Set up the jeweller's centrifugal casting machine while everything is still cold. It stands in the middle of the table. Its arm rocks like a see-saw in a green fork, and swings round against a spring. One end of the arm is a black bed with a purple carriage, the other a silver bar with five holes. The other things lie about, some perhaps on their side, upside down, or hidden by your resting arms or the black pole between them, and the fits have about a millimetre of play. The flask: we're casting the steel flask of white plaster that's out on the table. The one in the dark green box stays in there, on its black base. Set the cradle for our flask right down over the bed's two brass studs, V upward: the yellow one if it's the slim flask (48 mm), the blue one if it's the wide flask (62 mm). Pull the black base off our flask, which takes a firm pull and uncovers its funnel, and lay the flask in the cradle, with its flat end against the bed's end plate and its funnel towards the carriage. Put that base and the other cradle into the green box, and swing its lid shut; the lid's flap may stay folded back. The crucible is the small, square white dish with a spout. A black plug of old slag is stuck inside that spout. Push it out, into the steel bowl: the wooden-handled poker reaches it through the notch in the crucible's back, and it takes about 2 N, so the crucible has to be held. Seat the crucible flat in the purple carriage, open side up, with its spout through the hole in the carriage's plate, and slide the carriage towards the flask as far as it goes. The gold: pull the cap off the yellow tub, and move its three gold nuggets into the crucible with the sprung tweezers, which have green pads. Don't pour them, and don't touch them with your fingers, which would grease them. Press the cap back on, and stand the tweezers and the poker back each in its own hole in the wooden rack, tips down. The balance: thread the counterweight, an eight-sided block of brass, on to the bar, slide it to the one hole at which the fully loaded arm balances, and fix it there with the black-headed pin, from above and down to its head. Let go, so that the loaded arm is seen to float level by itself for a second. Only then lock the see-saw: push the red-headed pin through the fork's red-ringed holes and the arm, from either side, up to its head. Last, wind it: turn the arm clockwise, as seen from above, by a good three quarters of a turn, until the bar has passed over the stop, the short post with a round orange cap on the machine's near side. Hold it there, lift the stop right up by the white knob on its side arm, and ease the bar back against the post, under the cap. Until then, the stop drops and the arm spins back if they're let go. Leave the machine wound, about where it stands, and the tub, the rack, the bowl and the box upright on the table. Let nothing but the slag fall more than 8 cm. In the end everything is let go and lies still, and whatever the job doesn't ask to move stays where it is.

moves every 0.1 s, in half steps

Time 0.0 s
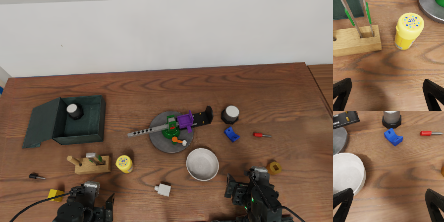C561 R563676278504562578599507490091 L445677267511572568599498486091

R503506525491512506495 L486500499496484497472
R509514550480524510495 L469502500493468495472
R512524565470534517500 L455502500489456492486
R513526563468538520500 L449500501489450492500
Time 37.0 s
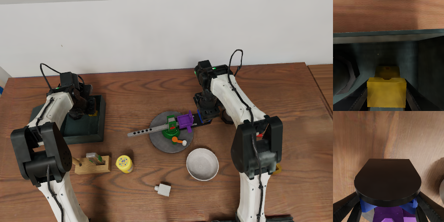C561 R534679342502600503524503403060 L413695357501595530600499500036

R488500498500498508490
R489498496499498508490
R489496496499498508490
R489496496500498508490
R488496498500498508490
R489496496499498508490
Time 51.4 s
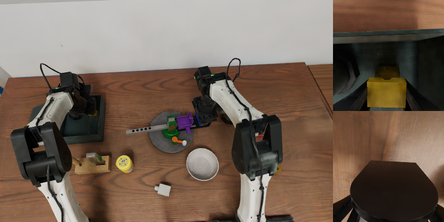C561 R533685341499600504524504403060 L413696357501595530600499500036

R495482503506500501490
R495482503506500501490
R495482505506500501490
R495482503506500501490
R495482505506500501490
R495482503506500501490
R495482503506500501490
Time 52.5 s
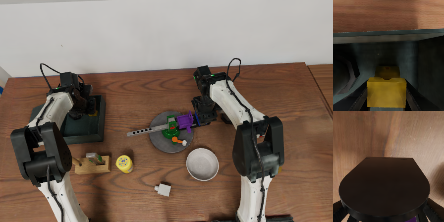C561 R532683341498600506524506403060 L413696357501595530600499500036

R502496502
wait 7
R502502502
R504504503
R504508503
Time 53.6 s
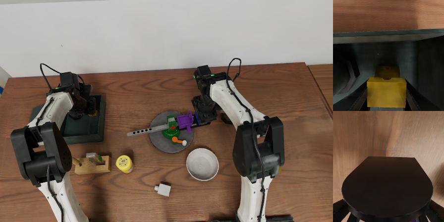C561 R532683342498600507524507403060 L413696357501595530600499500036

R504512501496500499490
R505514497
R503518496
R503522496494500499490
R501524496492500499490
R501528496492500499490
R501532496492500499490
R503532496492500499490
R503530496492500499490
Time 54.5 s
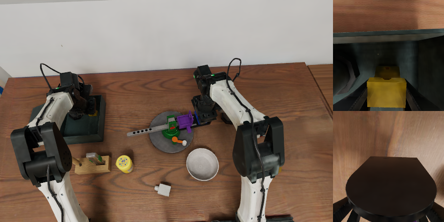C561 R532683342498600508524508403060 L413696357501595530600499500036

R501532494490500498490
R501532494490500498490
R501530494492500499490
R501528496492500499490
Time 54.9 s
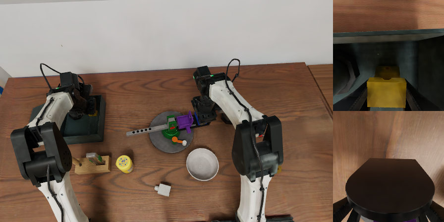C561 R532685342498600507524507403060 L413696357501595530600499500036

R501520496
R500516498
R500516498
R503512496
R505508497
R505508497
R506508499
R508508500
R510508500
R508512500
R508516500
R509516498
R509516498
R509516498
R509516498
R509516498
R509516498
R509516498
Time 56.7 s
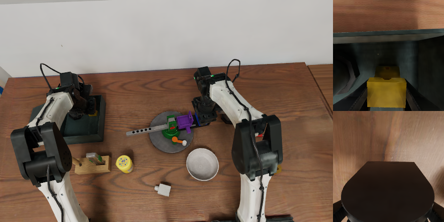C561 R533686342498600505523505403060 L413696357501595530600499500036

R505508497
R504498499
R506496501
R506496499
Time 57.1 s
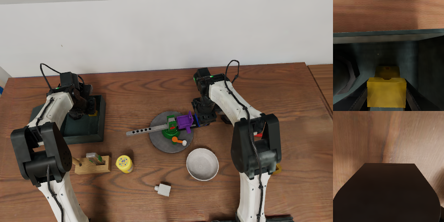C561 R533687342498600504523504403060 L413696357501595530600499500036

R506496499500498498516 L500500500500500500514
R506496501500498498516 L500500500500500500514
R504496501500498498512 L500500500500500500510
R500496500
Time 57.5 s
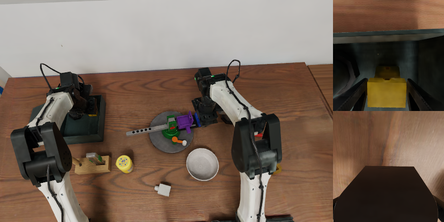C561 R534687342498600504524504403075 L413696357501595530600499500049

R498496500
R498496500
R496496501
R496496501
R497470504508500501500 L500472500
R499446506514500503500 L500444500
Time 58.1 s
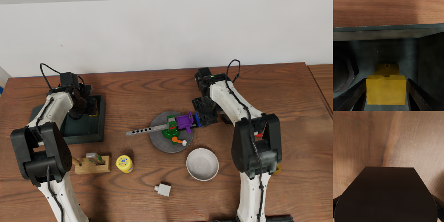C561 R534687342499600504524504403075 L413695355501596527600498500049

R499414504518500503500 L499404506
R499382504522500504500 L497372518510500502500
R511376508527492495513 L497356518513500505500
R520386514535482486513 L497346518515500505500
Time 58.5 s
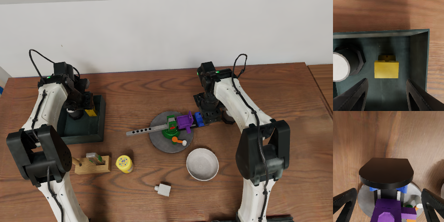C561 R535676341500599510526510404084 L413682355502597523600498501049

R531408508537474478506 L497382516516500503500
R536424503536470472500 L497420518516500503500
R538450495533468467500 L499458506510500502500
R536466493531468465500 L500472500
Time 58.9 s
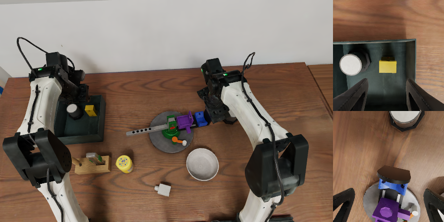C561 R541668342510595529540523411087 L413673357501596528600498500049

R537476489529466463500 L500474502
R539476489529466463500 L500474502
R543474490529468463500 L500474502
R547474490530468461500 L500476502
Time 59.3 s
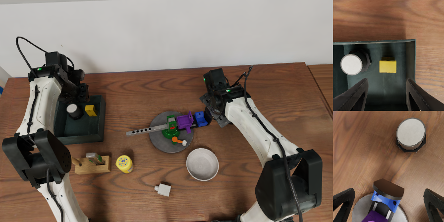C561 R547668342519587546557528423087 L413671357501596529600499500049

R545476490530468461500 L500480502
R545478488528468460500 L500490502
R545480486526468460500
R543482486524468460500
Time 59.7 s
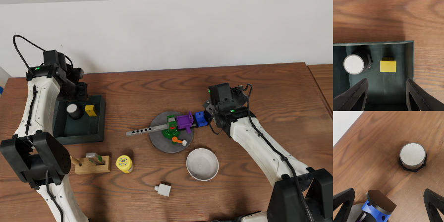C561 R552668341524573564574529439087 L413669357501595530600499500049

R548482485524470460500
R548484485524470460500
R546490484522470459500
R541498485522470461500
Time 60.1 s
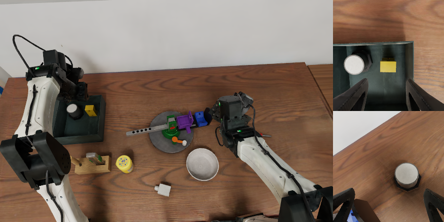C561 R559667341526556579586523455087 L413669357501595530600499500049

R537524485519472463500
R531546486517470464500
R521570484510472469500
R513590486501474474500
